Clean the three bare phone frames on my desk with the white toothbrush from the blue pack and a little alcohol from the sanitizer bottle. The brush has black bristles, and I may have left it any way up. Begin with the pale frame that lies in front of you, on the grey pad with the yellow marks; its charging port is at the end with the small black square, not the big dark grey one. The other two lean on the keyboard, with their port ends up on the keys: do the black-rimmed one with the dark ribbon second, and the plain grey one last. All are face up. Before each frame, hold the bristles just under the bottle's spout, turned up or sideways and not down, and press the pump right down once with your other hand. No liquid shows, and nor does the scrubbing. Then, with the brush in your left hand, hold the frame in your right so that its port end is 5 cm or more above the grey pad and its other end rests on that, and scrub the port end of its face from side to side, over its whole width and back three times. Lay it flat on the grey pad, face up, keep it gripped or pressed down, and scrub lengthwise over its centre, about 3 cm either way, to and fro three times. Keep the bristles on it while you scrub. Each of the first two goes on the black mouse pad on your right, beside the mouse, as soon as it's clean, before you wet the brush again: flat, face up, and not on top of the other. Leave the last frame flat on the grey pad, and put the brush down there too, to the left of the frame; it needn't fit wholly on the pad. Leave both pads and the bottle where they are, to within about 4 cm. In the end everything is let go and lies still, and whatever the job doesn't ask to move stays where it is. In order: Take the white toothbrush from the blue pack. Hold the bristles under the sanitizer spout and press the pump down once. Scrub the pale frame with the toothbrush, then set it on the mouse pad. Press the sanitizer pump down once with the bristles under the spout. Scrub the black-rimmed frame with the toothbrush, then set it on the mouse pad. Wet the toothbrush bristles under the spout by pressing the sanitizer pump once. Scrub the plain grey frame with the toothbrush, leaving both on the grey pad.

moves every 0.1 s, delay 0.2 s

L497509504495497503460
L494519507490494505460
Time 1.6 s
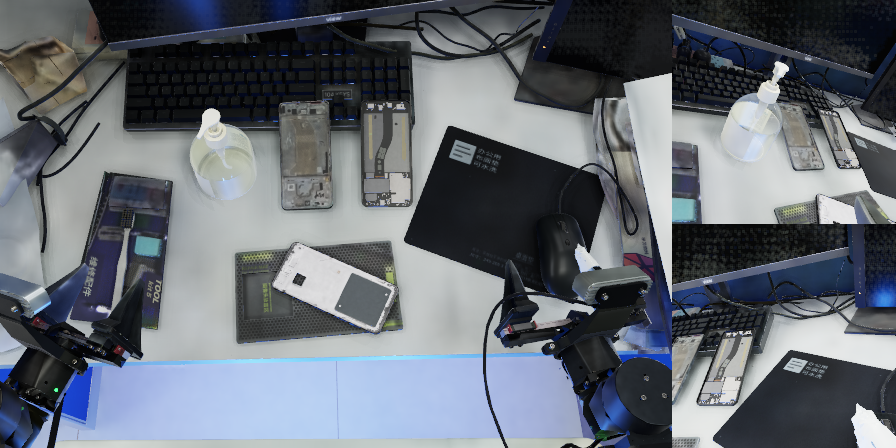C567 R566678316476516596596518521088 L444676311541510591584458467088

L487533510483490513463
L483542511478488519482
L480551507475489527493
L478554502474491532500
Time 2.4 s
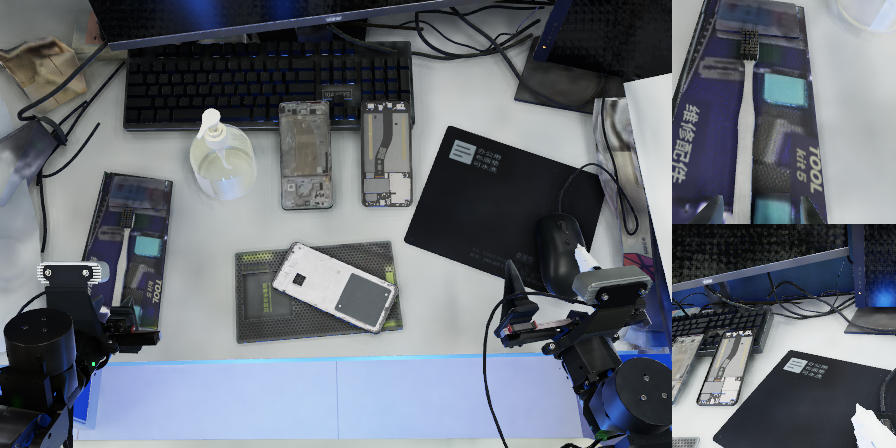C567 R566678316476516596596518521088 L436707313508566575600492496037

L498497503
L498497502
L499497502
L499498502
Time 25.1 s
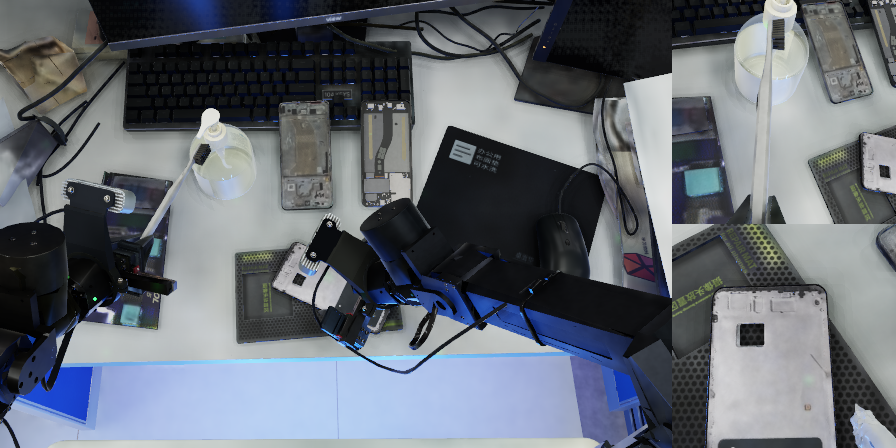C567 R507709319449583522542502591086 L452682324535562570594482470007

R495504503
R493503504
R493503504
R494503504
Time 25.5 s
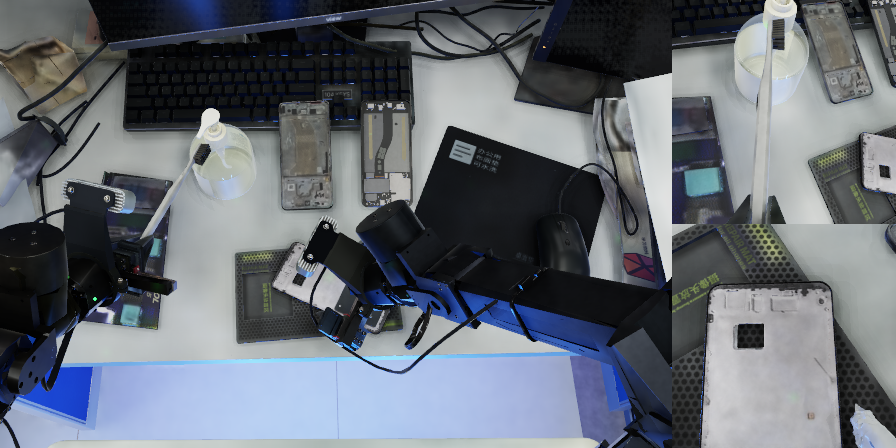C567 R506712320449583521541502591086 L452682324535562570594482470007

R494503505
R494503505
R496503504
R499503503
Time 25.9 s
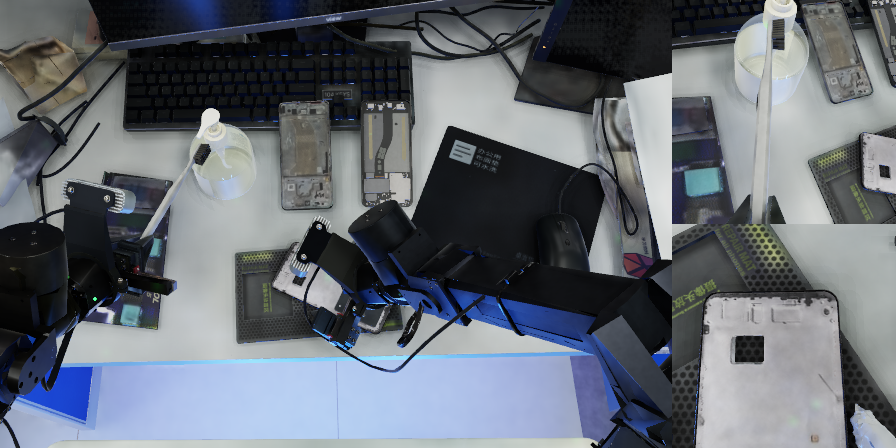C567 R504714320449583521541502591086 L452682324535562570594482470007

R499504502
R500505501
R501505501
R500500500500500500500
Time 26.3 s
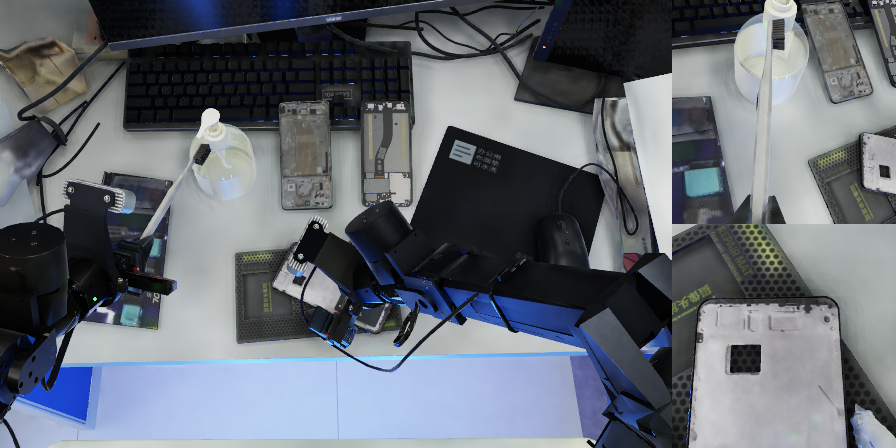C567 R503715321448583522541502591086 L452682324535562570594482470007

R500500500
hold
hold
R500500499500500500460
R500500499500500500460
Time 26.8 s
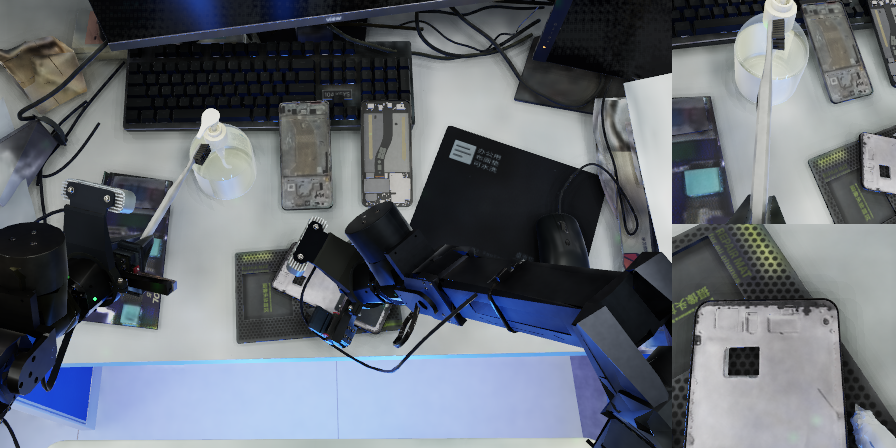C567 R503715321448582522541501591086 L452682324535562570594482470007

R500500499499500500460
R500500499499500500460
R500500499499500500460
hold
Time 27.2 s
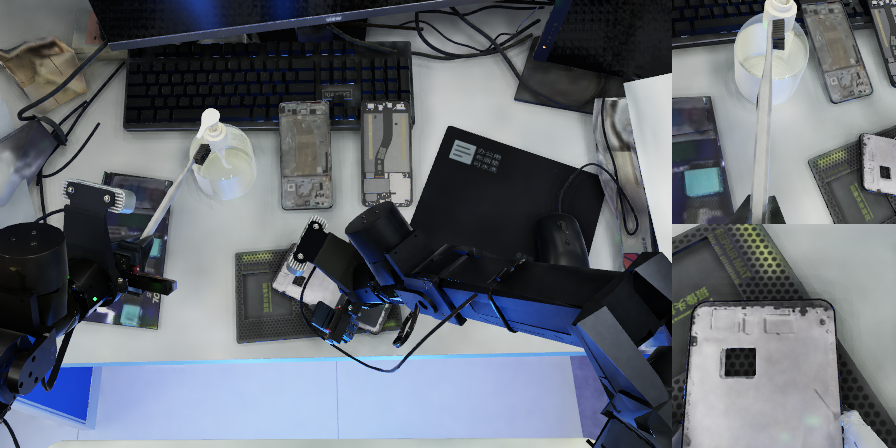C567 R503715321448582522541501591074 L452682324535562570594482470007

hold
R500493499501500502490 L499500490
R501486499501500503490 L498501480501500501494
R499476500503495509490 L495506479507509507494
R497470502505491515490 L493511483512517512494
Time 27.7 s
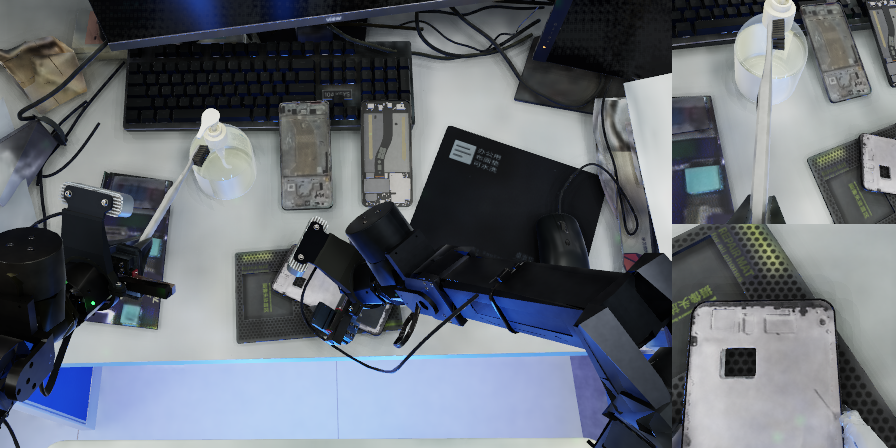C567 R503715321447582522541502591074 L451681322535561571594482470007

R496471501507484521490 L495511493519526517494
R495471501509478526490 L498507502525531519494
R497474499510476526490 L500502507528534520494
R499475499510477525490 L502499509528535521494
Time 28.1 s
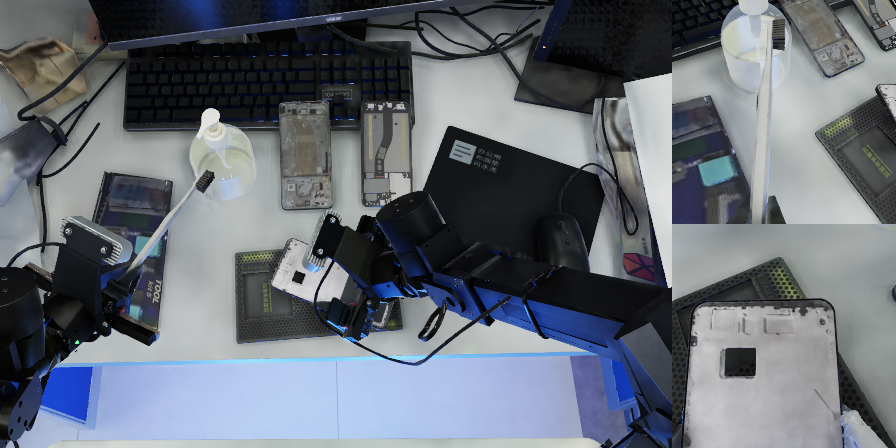C567 R503706320430569515528507596074 L448685317542555573586501449007

R499488498507485517490 L505495512529535521494
R498498499505492510490 L507493513529535521494
R498504500504496504490 L510487514530535521494
R499505501504498502490 L513485514530535520494
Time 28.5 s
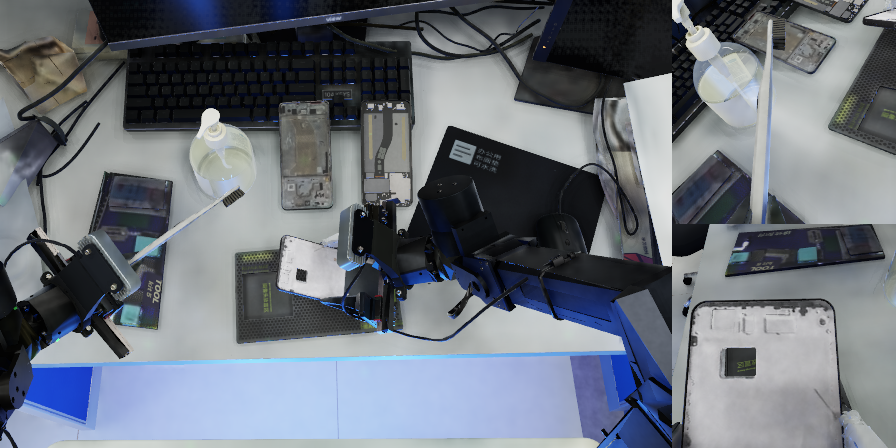C567 R503701320412548502505506600074 L448687321559545567554539426007

R499502501503499502490 L517484513528535520494
R499500502503499502490 L519484511527534520494
R499497502502499502490 L524483507526534520494
R499497502 L527483505525534519494
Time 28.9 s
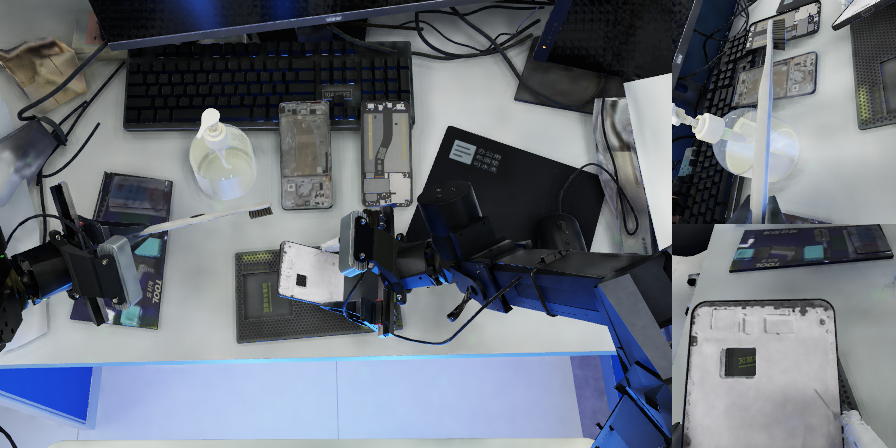C567 R503703319412547501503505600074 L452682328574541554508574433007

R499497501 L531482502525534519494
R499497501 L534482499525533519494
R499497502 L532485496522530518494
R500498501 L529488495520527517494
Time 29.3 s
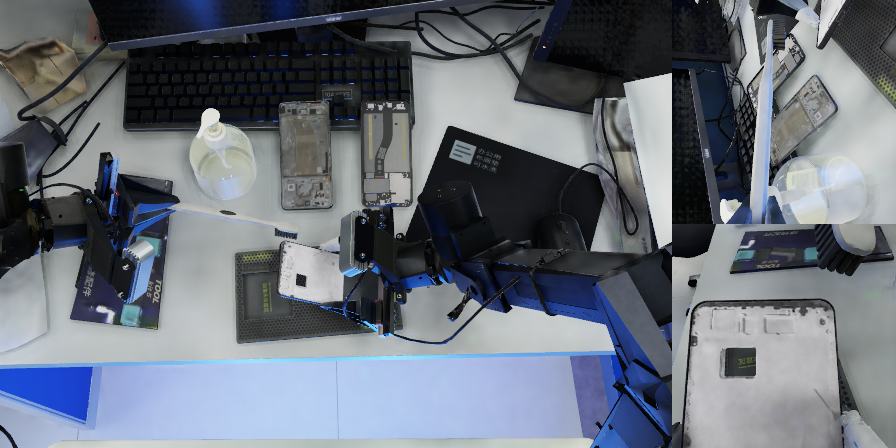C567 R503703319411546500503504600074 L462674332581546535464587467007

L514501494512517511494
L500513495505508505494
L494516496500503502494
L495513497
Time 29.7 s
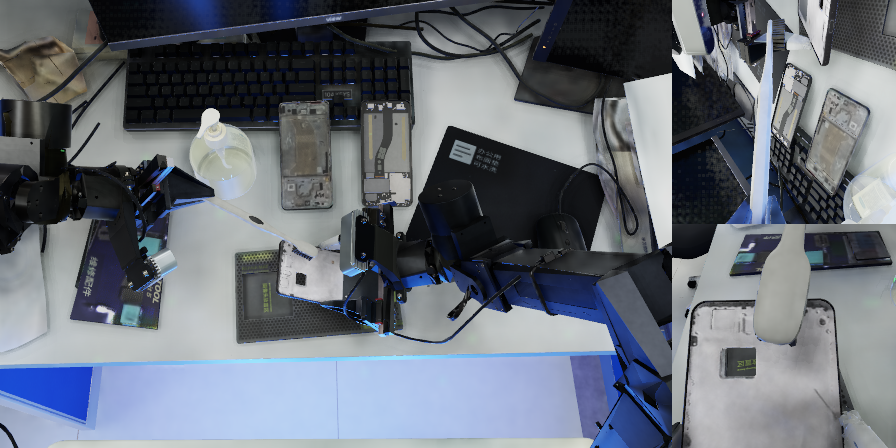C567 R503703320411545501502503600074 L470671332581554523444583502007

L498506497
L500503497
L501500497
L501500497
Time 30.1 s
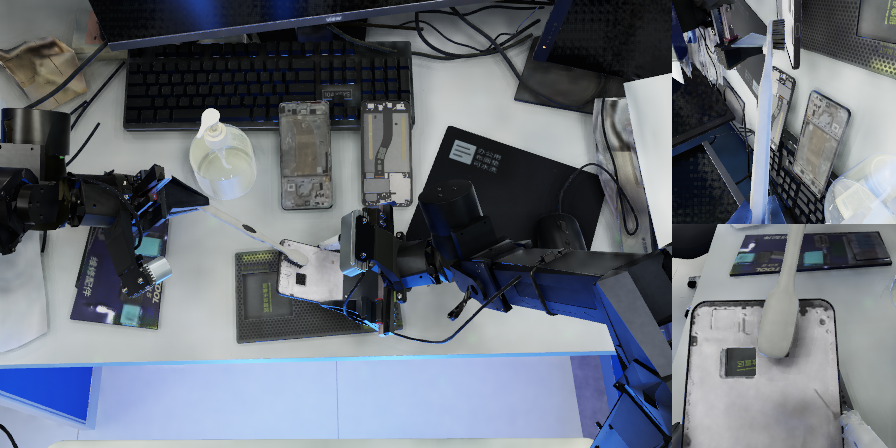C567 R503703320411545501502503600074 L469675332580556523443582502007

L501500497
L501500497
L501500497
L501500498
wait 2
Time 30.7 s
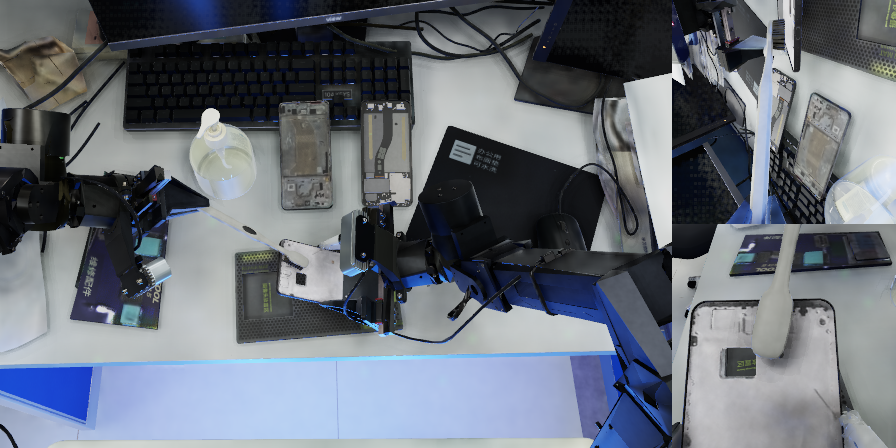C567 R503703320411545501502503600074 L469675331580555522443582502007

hold
R500502500 L499502503
R500503500 L499504506
R500505500 L498505509
R500507499 L497505511
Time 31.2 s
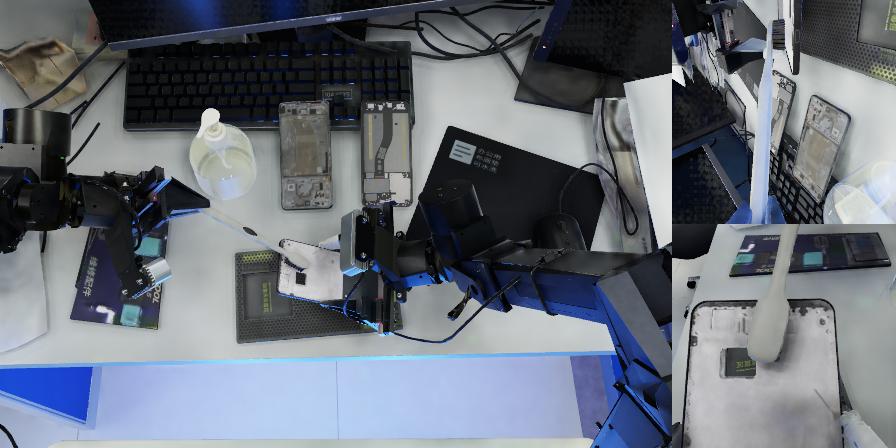C567 R503702320411545501502503600074 L469676332581555521443582501007

R500507499 L496507510
R500507499 L495508507
R500505499 L494508505
R501504499 L493509504
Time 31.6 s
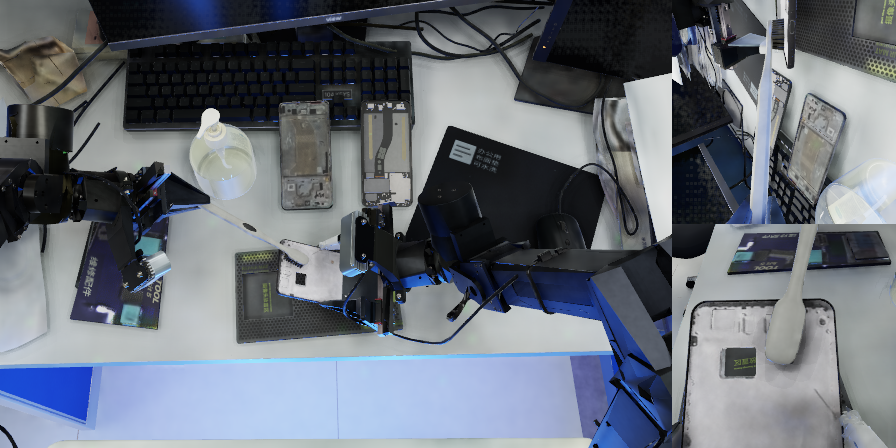C567 R503704320411545501502503600074 L468678334582554520445583500007

R501504499 L494507509504498503494
R501504499 L495506514506497504494
R501504499 L495506500499498504494
R500504499 L495507483491500504494
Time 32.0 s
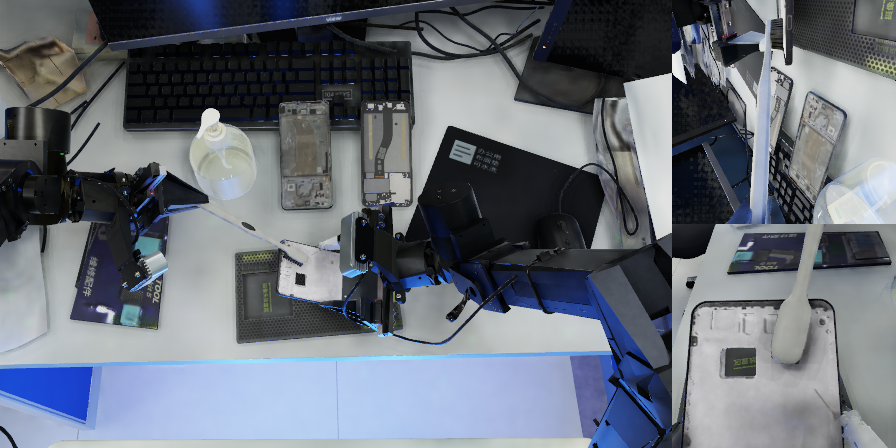C567 R503704320411545501502502600074 L468679335583552520447585502007

R501504499 L495509469485502505494
R501503500 L497509464483503504494
R501503500 L497508477489502504494
R501503500 L497506490496500503494
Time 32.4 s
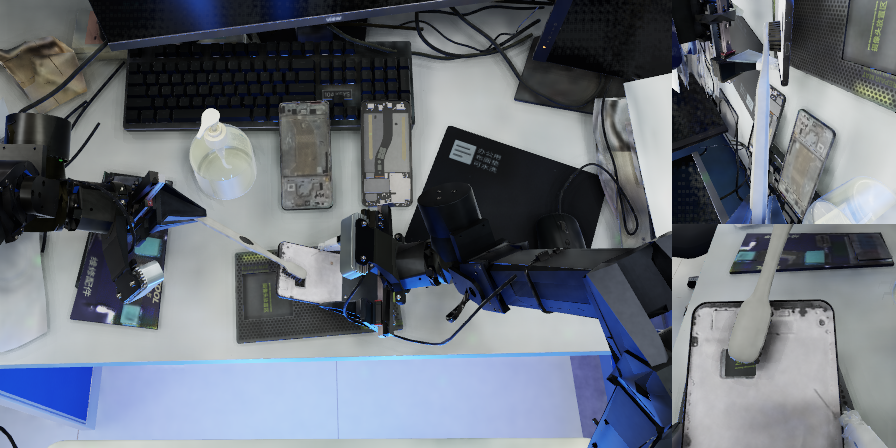C567 R503704320410544500501502600074 L467680327583555512445583492007

R501502500 L497502511506498503494
R501502500 L497500525512497503494
R501502500 L497499536516496503494
R501502500 L497500539517495503494
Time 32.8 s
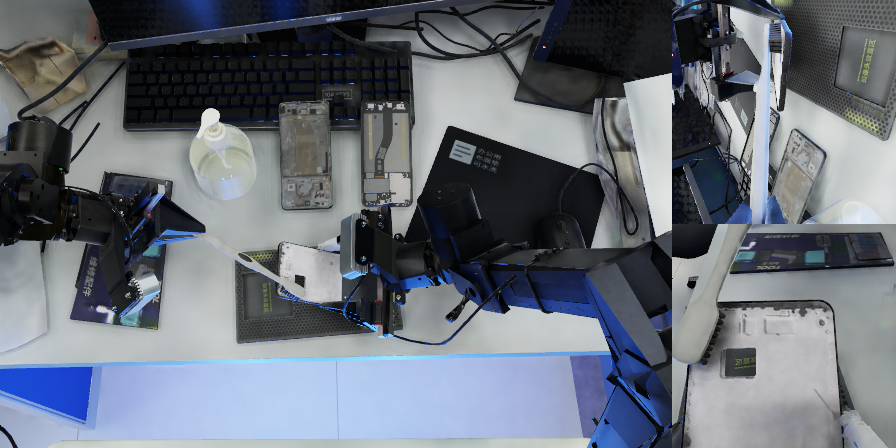C567 R503704320410544500501502600074 L467680328583555513446584494007

R501502499 L497501527512496503494
L496502514506497504494
L496505492496499504494
L496507478489501504494
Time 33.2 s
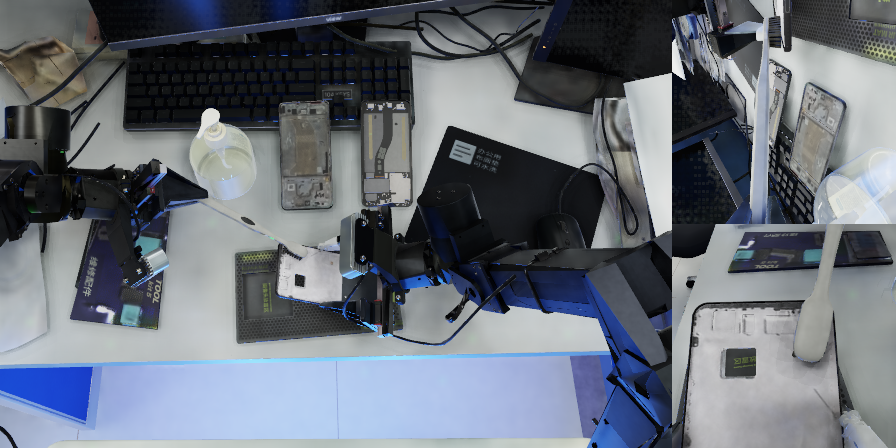C567 R503704320410545501502502600074 L467679336583552522446584505007

L496509468484502504494
L497509465483502503494
L497506477489501503494
L497504490495501502494
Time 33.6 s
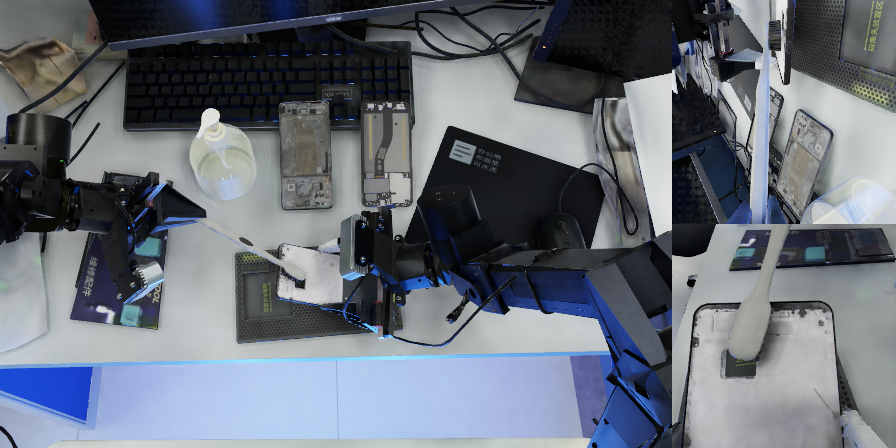C567 R503705319411545500502502600074 L467681327582556512445583493007

L498501511506499502494
L498499526512497502494
L498498536516496502494
L498498538517495502494
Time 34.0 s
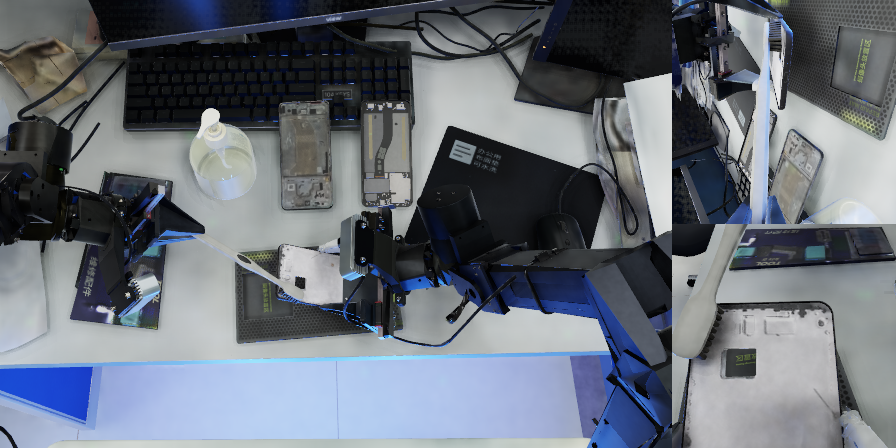C567 R503705319411545501502503600074 L467681327582556511445583493007

L497499526512496502494
R500499500 L497501513506497503494
R500500500 L497505491495500503494
L497506477488501503494
